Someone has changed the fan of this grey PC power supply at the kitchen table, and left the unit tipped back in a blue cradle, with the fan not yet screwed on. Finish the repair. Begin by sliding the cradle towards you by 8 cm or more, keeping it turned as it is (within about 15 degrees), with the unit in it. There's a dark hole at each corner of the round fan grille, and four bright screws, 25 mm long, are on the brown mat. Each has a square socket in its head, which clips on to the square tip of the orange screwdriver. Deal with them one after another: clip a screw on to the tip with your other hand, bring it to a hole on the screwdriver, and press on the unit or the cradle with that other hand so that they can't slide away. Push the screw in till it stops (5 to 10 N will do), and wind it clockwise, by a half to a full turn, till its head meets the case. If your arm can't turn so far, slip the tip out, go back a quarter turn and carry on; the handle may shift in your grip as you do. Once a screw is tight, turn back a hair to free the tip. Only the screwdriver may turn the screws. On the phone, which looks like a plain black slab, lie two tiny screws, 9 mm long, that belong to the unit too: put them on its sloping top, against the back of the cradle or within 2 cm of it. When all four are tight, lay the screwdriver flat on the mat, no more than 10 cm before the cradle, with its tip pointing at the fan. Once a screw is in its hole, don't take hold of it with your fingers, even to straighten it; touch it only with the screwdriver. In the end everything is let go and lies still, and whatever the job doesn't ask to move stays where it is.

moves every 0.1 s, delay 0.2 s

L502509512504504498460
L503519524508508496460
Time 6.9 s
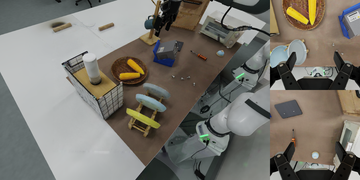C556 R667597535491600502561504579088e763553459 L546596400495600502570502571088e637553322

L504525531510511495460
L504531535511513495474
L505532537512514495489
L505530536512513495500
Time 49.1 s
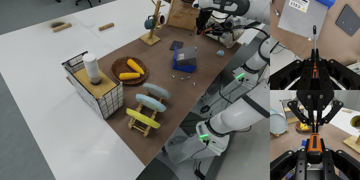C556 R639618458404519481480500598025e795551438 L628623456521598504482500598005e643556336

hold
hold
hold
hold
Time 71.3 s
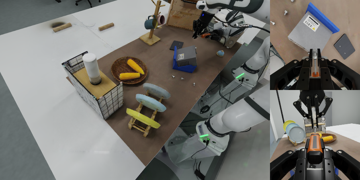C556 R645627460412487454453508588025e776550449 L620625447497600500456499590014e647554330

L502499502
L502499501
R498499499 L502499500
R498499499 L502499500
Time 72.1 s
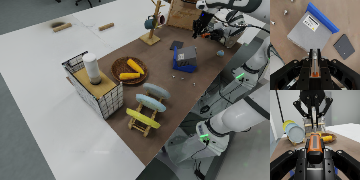C556 R645627461412487455453508588025e776550449 L619625448496600499455499589014e647554331

R498500499
R499500499 L502500500
R499500498 L502500500
R499500498 L502500500500500500522
R499500498 L502500500500500500522
L502500500500500500522
L497500499500500500512
R501503501 L490500497
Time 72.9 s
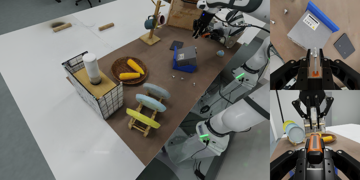C556 R644626460412487454453507588025e776550449 L622625449496600499456499590035e647554331

R502503502 L487500497
R502502502 L489500497
R502501502 L493500498
R502500502 L497500499
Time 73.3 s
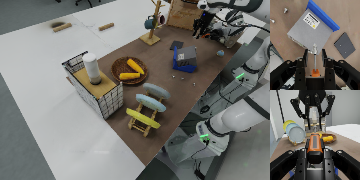C556 R644627460412487454453507588025e775550449 L621625448496600499455499589035e647554331

R502499502
R502499502
R508500504 L500491499
R513501507 L499482498
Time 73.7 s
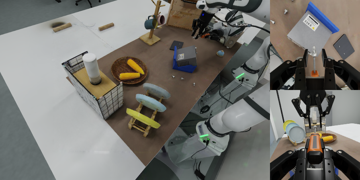C556 R644627460412487454453508588025e775550449 L620625448496600499455499589035e647554331

R519501508 L499476499
R523501509 L499473499
R523500492501505494490 L496492499498495495500
R522498476502511489490 L492512499495490490500
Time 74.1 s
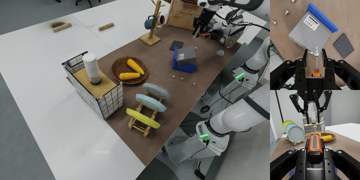C556 R647629463411487455454509588025e778549448 L620619448497600499455500589035e646554332

R521496460502515484490 L488530500493485485500
R523491449503517482490 L485540504492482483500
R526490446503518482490 L485543506492480482500
R528491449503518482490 L487541506492480482500
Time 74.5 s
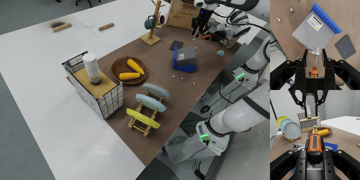C556 R648631456406500466467514593025e788550442 L617624446508599493448510585035e643556335

R528494453503519482490 L489538506492480483464
R526498456503519481490 L490536505491480483464
R522500458503519481490 L495536504491480484467
R518500458504518480490e516528427 L500538504491480484482
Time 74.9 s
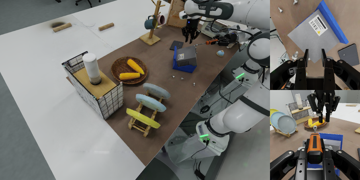C556 R654629441403519485488517598025e807555430 L612638446528595489437527573018e635560342

R514501464505518481490e504527425 L509538503492482485500
R511501471505519482490e495523437 L514536501492484487500
R509499477505518485490 L516531499493486489500
R505498490503513491490 L513520498495489493500
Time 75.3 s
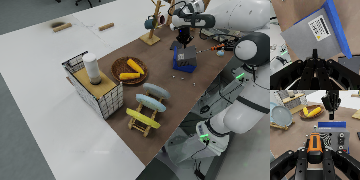C556 R659630426407538499505516599025e812561417 L613650447546588487433543560000e629564347

R503499494503512492490 L509512497497492497500
R502502497502511491490 L506507497498494500500
R502504494503511491490 L504505497499495501500
R501504494502508492490 L504504497499495502500
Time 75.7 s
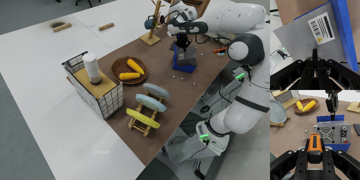C556 R660629421411545509517513598025e810564408 L616655447553584487433551555000e626566350

R497505497502506494490 L505506497499495502500
R495507501502505495490 L505507498499495502500
R495508504502504495490 L505507498499495502500
R495509505501504496490e484496497 L506507498499496502500
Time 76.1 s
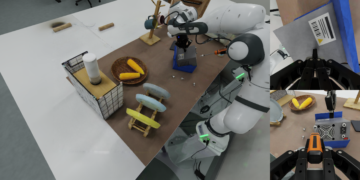C556 R660629418413548514522512597025e807564405 L616655446553584486433551554000e626566350

R494509505501503496490 L507508498499496502500
R494508505502503496490 L509508498499497502500
R495506505503502497490 L508508498499496502500
R496504505503502497490 L506506499499496502500
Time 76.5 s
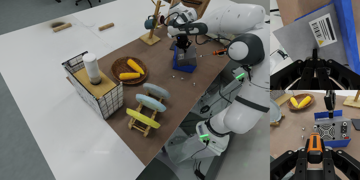C556 R658631418414550514523513596025e804563404 L617656446553583486434552554000e626566350

R498502504503501498490 L504505499499496502500
R499501504503501498490 L504505499499496502500
R500501503503501498490 L504505499499496502500
R500501504503501498490 L505505499499496502500
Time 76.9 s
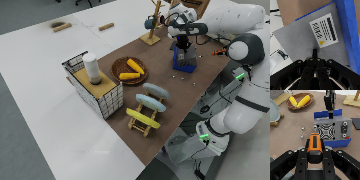C556 R657632419415550515524512596025e802563404 L618657446554583485434552554000e626566350

R500501503503501498490 L505505499500497502500
R500501503 L505505499
R500501502 L505505498
L505504498
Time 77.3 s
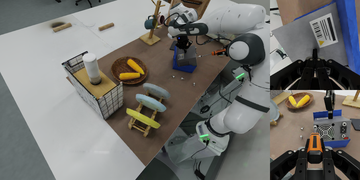C556 R657632419415550516524510596025e802563403 L618657446553584487432551552000e627566349

L505504498
L505504498
L505504498
L505504498
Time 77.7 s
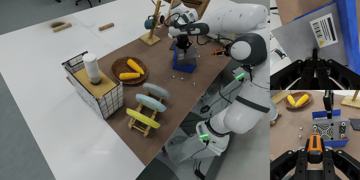C556 R657632420416551517525509596025e801563403 L618657446552584487431550552000e627565349

L505504498
L505504498
R500501500500501502490 L506505497
R498502500501501504490 L506505497498501499500
R498502501501501504490 L507506496
R497500501501501504490 L508507496498502498500
R498498501500500504490 L508507496498502498500
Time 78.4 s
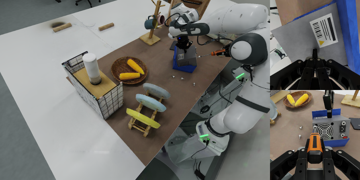C556 R657634419416551518526509596025e801563402 L618657446552584488431550552000e627565349

R498497501499500504490 L508506496498502498500
R498497501499500503490 L508506496498502498500
R498498501499500503490 L508506496498502498500
R499498502 L508506496498502498500
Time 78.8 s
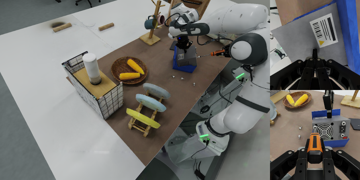C556 R656633419415550518526509596025e801565401 L618657446552584488431550552000e627565349

R500499502 L508506496498502498500
R500500502 L508507496498502498500
R499501502 L508507496498502498500
R498502501 L508506496498502498500
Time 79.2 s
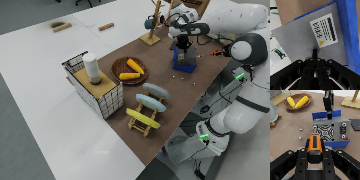C556 R656633420414549518526510596025e801565400 L618657446552584488431550552000e627565349

R498503501 L508506496498502498500
R497504501e500503496 L508507496498502498500
R496505501e499503495 L508507496498502498500
R496505501 L508506496498502498500
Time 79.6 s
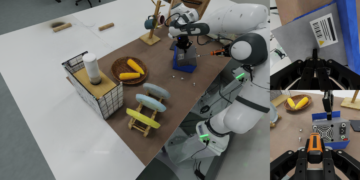C556 R656633420414548518526510596025e802566399 L618657446552584488431550552000e627565349

R497506501 L508506496498502498500
R497506501 L508506496498502498500
R497505501 L508507496498502498500
R497505501 L508506496498502498500
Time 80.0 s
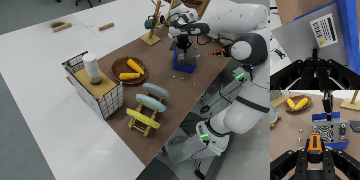C556 R656633420414547519526510596025e803567398 L618657446552584488431550552000e627565349

R497506501 L508506496498502498500
R497506501 L508506496498502498500
R497506501 L508507496498502498500
R497506501 L508506496498502498500
R497506501 L508506496498502498500
R497506501 L508506496498502498500
R497506501 L508506496498502498500
R497506501 L508507496498502498500
R499504501 L508507496498502498500
R501503500 L508506496498502498500
R502502500 L508506496498502498500
R504501499 L508506496498502498500
R505501499 L508506496498502498500
R505501499500500497490 L508507496498502498500
R505500499 L508506496498502498500
R504500498500500497490 L508506496498502498500
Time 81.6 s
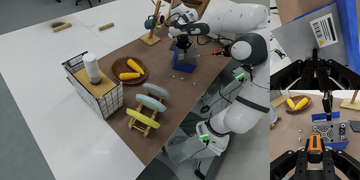C556 R656633420414547519526509596025e803567398 L618657446552584488431550552000e627565349

R504500498500500497490 L508506496498502498500
R505500498500501497490 L508506496498502498500
R505500498500501497490 L508506496498502498500
R503500497 L508506496498502498500
R501500497 L508506496498502498500
R500499497 L508506496498502498500
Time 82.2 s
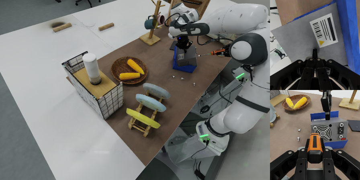C556 R657633420415548520527508596025e803567399 L618657446552584488431550552000e627565349

R499499498 L508507496498502498500
R499499499 L508506496498502498500
L508506496498502498500
L508506496498502498500
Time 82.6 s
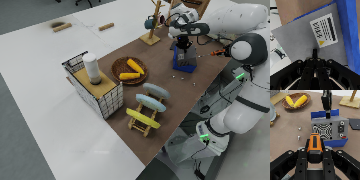C556 R657633420416550519527509596025e802565400 L618657446552584488431550552000e627565349

L508506496498502498500
L508506496498502498500
L508506496498502498500
L508506496498502498500
L508506496498502498500
R499499501 L508506496498502498500
R499499501501500502490 L508506496498502498500
R498499501 L508506496498502498500
R498499501 L508506496498502498500
R498501501 L508506496498502498500
R498502501e503508491 L508507496498502498500
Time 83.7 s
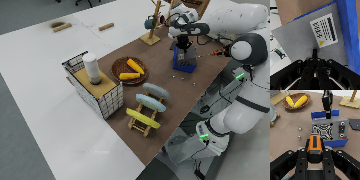C556 R657633420415549520527509596025e802565400 L618657446552584488431550552000e627565349

R498503501 L508506496498502498500
R498503501 L508507496498502498500
R499503501 L508507496498502498500
R500502501 L508507496498502498500
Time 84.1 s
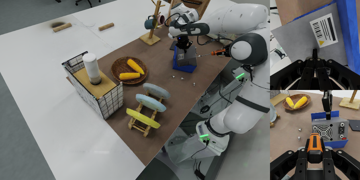C556 R657633419415549520527508596025e802566399 L618657446552584488431550552000e627565349

R500500501 L508506496498502498500
L508506496498502498500
L508506496498502498500
L508507496498502498500
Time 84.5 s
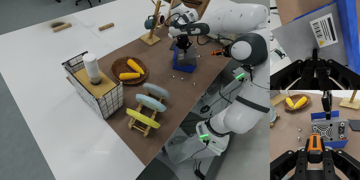C556 R656633420415548520527509596025e803567398 L618657446552584488431550552000e627565349

L508507496498502498500
L508506496498502498500
L508506496498502498500
L508506496498502498500
L508507496498502498500
R500501499 L508506496498502498500
R499502499 L508506496498502498500
R498502499 L508506496498502498500
R497503500 L508507496498502498500
R496503500 L508506496498502498500
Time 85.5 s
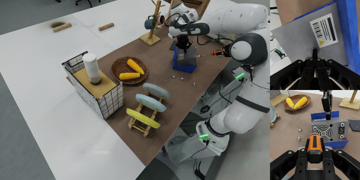C556 R656633420414548520527509596025e803567398 L618657446552584488431550552000e627565349

R495504501 L508506496498502498500
R496503502e497504493 L508506496498502498500
R496502503e498504494 L508507496498502498500
R497503503 L508507496498502498500
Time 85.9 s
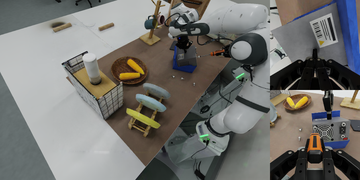C556 R656633419414548519526509596025e803567398 L618657446552584488431550552000e627565349

R498505503 L508506496498502498500
R498505503 L508506496498502498500
R498504504 L508506496498502498500
R498504504 L508506496498502498500
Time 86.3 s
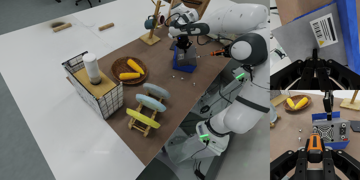C556 R656633419414547520527509596025e803568397 L618657446552584488431550552000e627565349

R498504504 L508506496498502498500
R498504504 L508506496498502498500
R498504504 L508506496498502498500
R498504504 L508506496498502498500
R498504504 L508506496498502498500
R498504504 L508506496498502498500
R500503503e500502498 L508507496498502498500
R501502503e501501500 L508506496498502498500
R504502502 L508506496498502498500
R506501501 L508507496498502498500
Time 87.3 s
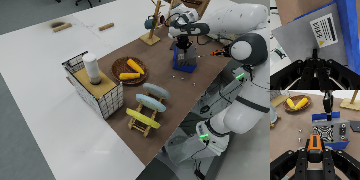C556 R655633419414547520527508596025e803568397 L618657446552584488431550552000e627565349

R506501500500500500490 L508506496498502498500
R505499499500500501490e506505497 L508506496498502498500
R504498498500500502490 L508506496498502498500
R504496498501500503490 L508507496498502498500
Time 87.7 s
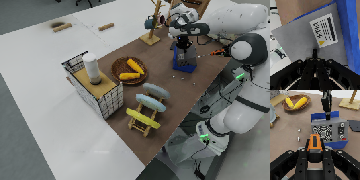C556 R656634420415548520527508596025e804568397 L618657446552584488431550552000e627565349

R504496498501500503490 L508506496498502498500
R503496498501500503490 L508507496498502498500
R503496498 L508506496498502498500
R502497499 L508506496498502498500
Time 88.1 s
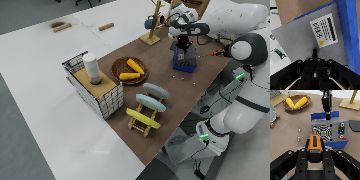C556 R656634420414547520527508596025e805570396 L618657446552584488431550552000e627565349

R501498499 L508507496498502498500
L508507496498502498500
L508506496498502498500
L508506496498502498500
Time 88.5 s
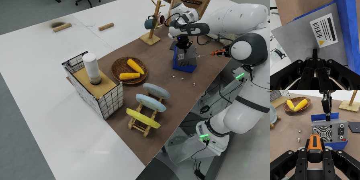C556 R657632420413545521527508596025e807572394 L618657446552584488431550552000e627565349

L508507496498502498500
L508506496498502498500
L508506496498502498500
L508506496498502498500
L508507496498502498500
L508506496498502498500
L508506496498502498500
L508506496498502498500
L508506496498502498500
L508506496498502498500
L508506496498502498500
L508506496498502498500
